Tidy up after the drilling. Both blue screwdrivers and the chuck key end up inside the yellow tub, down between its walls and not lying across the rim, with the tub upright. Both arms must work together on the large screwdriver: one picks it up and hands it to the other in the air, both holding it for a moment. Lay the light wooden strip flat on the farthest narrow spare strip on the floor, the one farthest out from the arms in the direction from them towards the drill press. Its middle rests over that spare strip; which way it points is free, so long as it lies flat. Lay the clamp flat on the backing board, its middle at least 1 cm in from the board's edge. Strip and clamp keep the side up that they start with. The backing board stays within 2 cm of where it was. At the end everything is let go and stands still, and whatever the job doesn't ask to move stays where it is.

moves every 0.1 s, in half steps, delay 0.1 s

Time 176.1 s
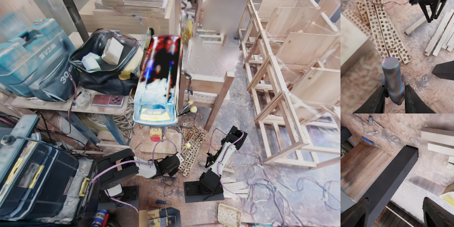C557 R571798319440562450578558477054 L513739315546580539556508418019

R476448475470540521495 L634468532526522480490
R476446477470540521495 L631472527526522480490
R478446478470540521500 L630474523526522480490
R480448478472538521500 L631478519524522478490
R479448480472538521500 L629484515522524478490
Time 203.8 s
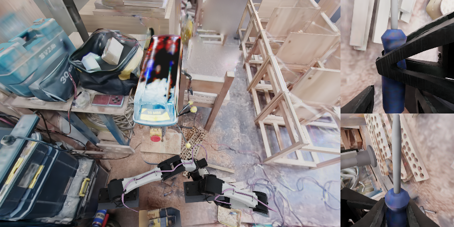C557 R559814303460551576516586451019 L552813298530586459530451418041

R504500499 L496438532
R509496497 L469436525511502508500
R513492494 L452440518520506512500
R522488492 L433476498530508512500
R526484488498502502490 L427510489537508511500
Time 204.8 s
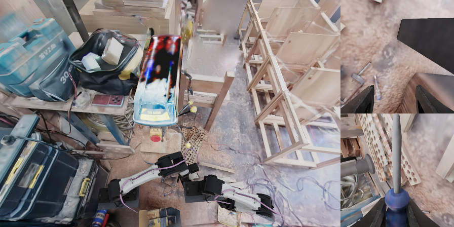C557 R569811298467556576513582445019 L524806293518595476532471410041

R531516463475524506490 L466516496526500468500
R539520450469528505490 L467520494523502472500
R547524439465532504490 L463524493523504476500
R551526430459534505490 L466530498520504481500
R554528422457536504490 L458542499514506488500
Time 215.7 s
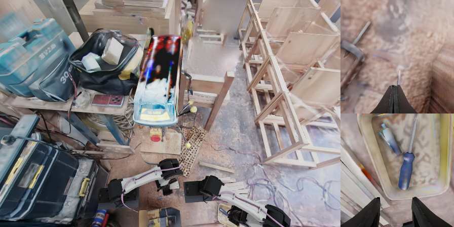C557 R606819250503599513449512415032 L497827285526595482518477404000

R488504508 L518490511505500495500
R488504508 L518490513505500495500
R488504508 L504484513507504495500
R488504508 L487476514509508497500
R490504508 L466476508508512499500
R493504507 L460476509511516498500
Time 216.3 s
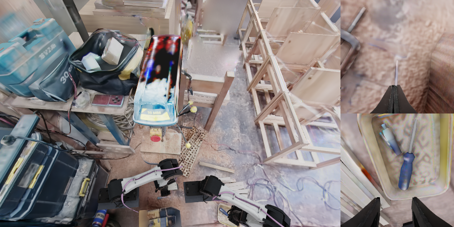C557 R605819250502599513449512415032 L491826283522596480516477404000

R493504507 L463480514516516493514
R495504505 L463482514518518491509
R495504505 L462498509520518491520
R497504504 L456514506519518493512
R497502504 L461538501519516495522
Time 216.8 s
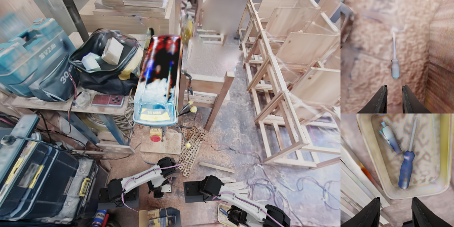C557 R605819250502599513449512415032 L479825280521596482506481402026

R497502504 L467546500517514497515
R495502503 L487538506515510497508
R495502503 L508532510515508495500
R495502503 L519526509515508495500
R497502504 L517526507513506496500
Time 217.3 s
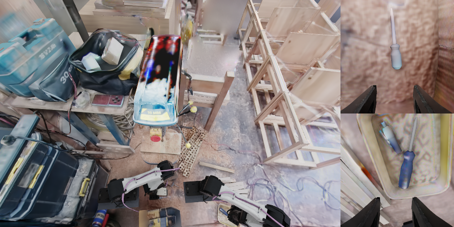C557 R605819250502599513449512415032 L475833279521597485501485401037

R497502504 L507524505510504500500
R498502502 L503520505509500504500
L503518505509500506500
L502516502509500506500
L500518502509500508500
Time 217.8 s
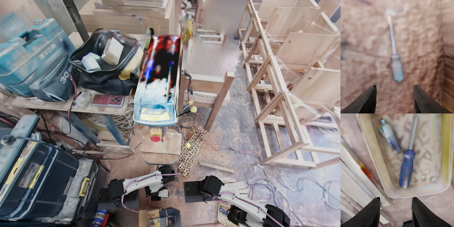C557 R604820251502599513449512415032 L478836278521597487498487401037

L495516503507498507500
L493510505507498507500
L493506507507498505500
L493504507508498503500
L495502507506498503500
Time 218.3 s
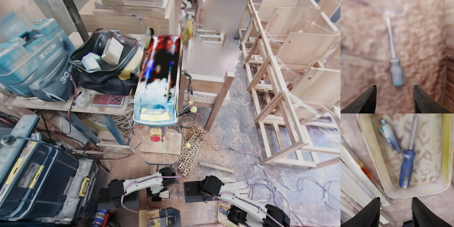C557 R604820251502599513449512415032 L478838277519598488498488401037

L496502509506498501500
L496502509506498501500
L497502508
L497502506
hold
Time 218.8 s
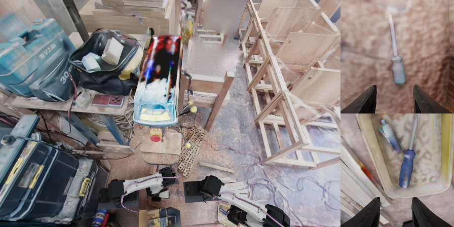C557 R604820251502599513449512415032 L477838278517598490499490401037

hold
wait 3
L496506497500502502500
L493514495499502504500
L491528492499502506500
L490538490499502508500
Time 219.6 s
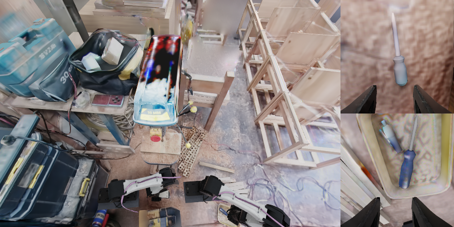C557 R605820251502599513449512415032 L477841278517598491499491400037

L488530490497502508500
L491526492497502506500
L495522493
L503524494
L501516494
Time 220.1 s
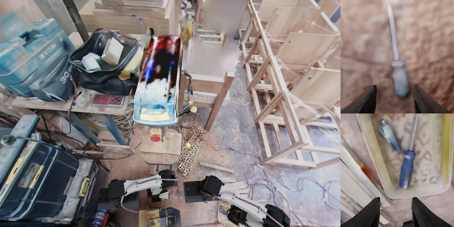C557 R605820251502599513449512415032 L477846278516598490498490400037

L501514494
L501514494
L503516494
L501514494
L499512494
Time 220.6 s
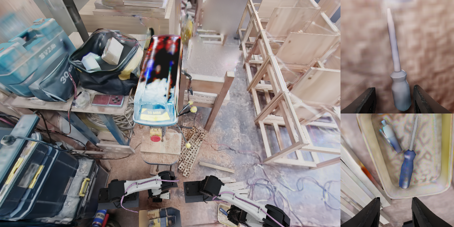C557 R605820251502599513449512415032 L478849277516598490498490401037

L499508496
L497504495
L497504495
L497504495
L497504495
L497504495
L497504495
L497504495
L497504495
L497504495
L497504495
L495504495
L495504495
L495504495500500502464
L497504495500500502464
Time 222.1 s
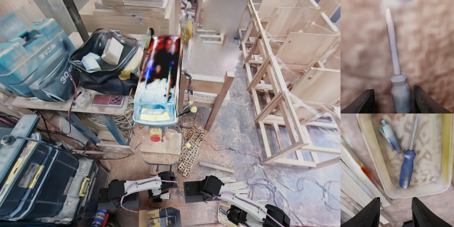C557 R605820251502599513449512415032 L478850277516598491498491400017

L495502493498500502484
L495502495498502502484
L495502495498502502484
L495502495
L495502495
L495502495
L495502495
L495502495
L495502495
L495502495
L495502495
L493502495
L493502495
L495502495
L495502495
L495502495
R495498507504496501500 L504486499
R490496512508492499500 L514472500
R480494523514486500500 L509448506
